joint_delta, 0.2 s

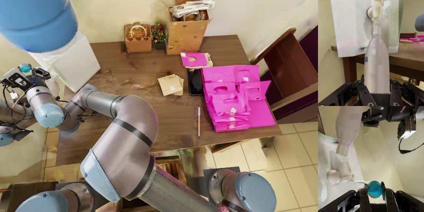R joints 144 -25 61 -207 -108 22, 533 499 178, 81 57 -14, -50 80 32, 33. L joints 122 -33 110 -166 -166 -90, 530 494 -46, 51 -82 -25, -85 -53 1, 53. Camera 68 0 747, 41 -8 -91, -9 -100 4

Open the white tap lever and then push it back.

R497480518521526453467 L500500500500500500460
